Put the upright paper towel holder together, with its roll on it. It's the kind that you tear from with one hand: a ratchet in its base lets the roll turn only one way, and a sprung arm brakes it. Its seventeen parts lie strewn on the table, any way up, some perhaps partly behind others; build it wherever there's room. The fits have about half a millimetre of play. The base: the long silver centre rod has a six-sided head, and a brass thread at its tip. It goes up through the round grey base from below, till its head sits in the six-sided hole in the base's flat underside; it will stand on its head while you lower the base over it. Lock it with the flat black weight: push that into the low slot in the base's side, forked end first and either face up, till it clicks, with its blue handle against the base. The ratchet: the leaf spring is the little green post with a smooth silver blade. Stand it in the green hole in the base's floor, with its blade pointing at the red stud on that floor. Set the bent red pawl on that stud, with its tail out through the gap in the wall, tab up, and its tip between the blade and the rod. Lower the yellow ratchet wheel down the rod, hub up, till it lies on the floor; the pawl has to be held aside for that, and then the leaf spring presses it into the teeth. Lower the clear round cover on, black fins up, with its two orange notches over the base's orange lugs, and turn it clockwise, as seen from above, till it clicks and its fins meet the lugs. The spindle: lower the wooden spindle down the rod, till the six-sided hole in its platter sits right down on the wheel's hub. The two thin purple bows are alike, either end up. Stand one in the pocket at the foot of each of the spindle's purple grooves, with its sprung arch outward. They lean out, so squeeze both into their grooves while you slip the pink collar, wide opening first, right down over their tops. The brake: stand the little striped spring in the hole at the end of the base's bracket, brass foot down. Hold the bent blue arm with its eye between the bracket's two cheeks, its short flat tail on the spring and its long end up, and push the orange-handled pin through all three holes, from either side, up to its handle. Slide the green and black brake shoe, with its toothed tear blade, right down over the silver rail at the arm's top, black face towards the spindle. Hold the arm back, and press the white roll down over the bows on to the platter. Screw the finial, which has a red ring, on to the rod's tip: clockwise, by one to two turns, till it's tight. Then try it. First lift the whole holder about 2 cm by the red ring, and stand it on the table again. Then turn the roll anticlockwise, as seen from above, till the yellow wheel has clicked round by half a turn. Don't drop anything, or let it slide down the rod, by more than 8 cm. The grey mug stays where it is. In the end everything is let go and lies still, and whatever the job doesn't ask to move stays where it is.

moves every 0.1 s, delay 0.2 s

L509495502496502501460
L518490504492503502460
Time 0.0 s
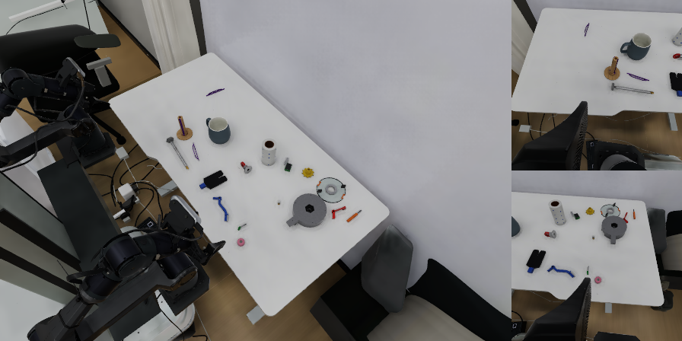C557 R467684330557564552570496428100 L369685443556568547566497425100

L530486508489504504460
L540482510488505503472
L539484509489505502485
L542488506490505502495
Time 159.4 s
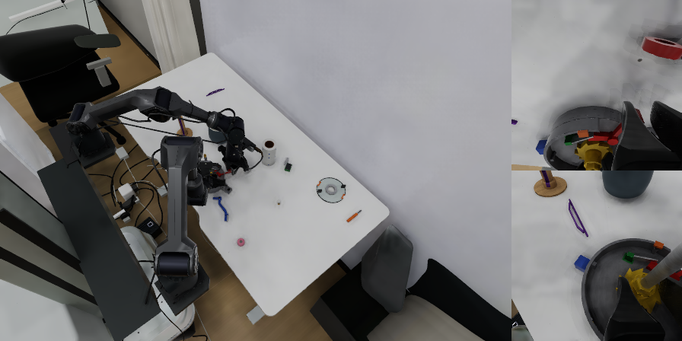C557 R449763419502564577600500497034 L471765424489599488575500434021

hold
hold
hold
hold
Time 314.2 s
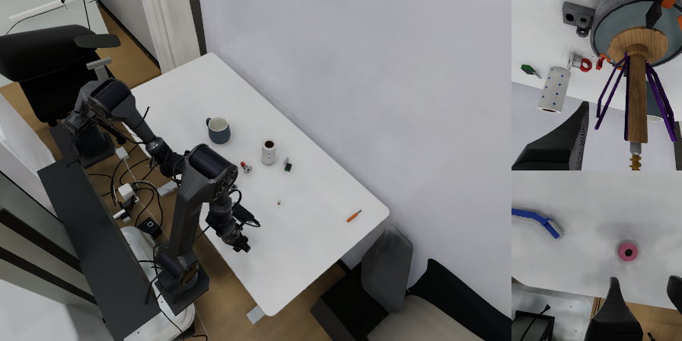C557 R478756349511598514577501436050 L453742420539571558413509549098

L499509494501505503500
L498508495500503502500
L498508495500503502500
L498508495
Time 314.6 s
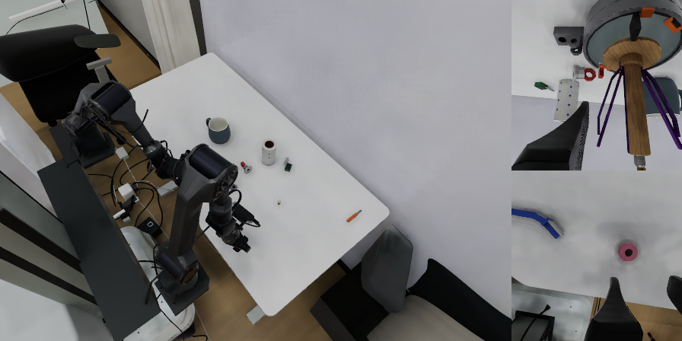C557 R478756349511598514577501436050 L452743420542570557418503557098

L498507496
L498505498
L499502499
hold
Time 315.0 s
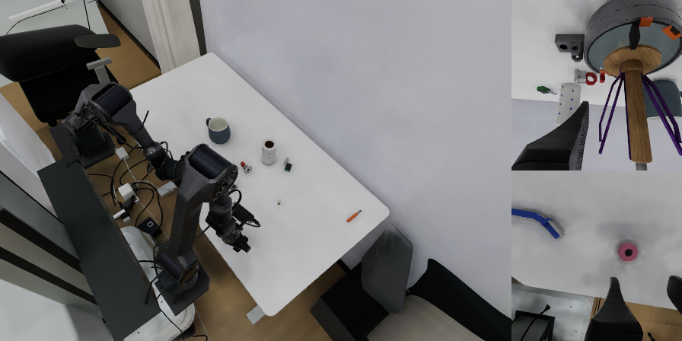C557 R478756349511598514577501436050 L452745418542571556419502558098

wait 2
R503506504500502500500
R506512507500505500500
R508520510500507500500
R509522512501508499500
R508520512502507499500
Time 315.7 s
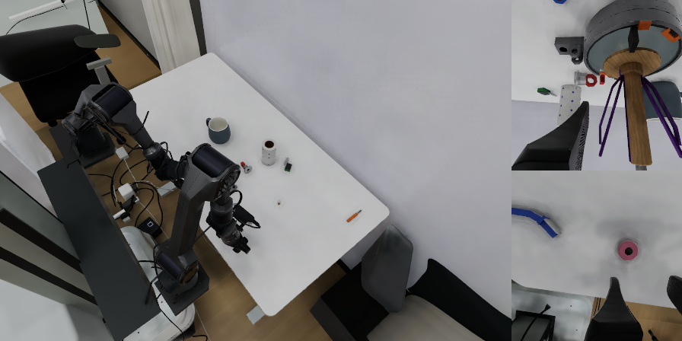C557 R479759349511599512575500433050 L452746418542571556419502559098

R506518510501505499500
R505516508501503500500
R504514507
R503512506501502500500
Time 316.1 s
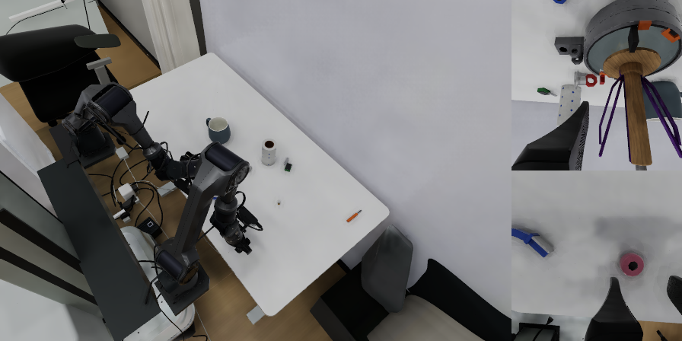C557 R480765351512599512571500429050 L452746418542571556419502559098

R503509506
R502509505
R502510505
R503510506
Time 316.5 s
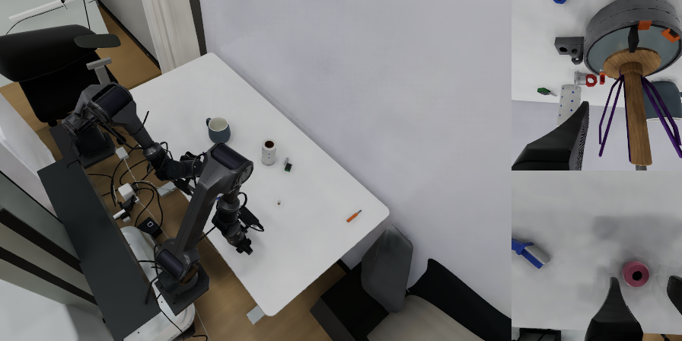C557 R481768352512598512569500428050 L452746418542571556419502559098

R502508505
R502505505
R501503504
R501502504
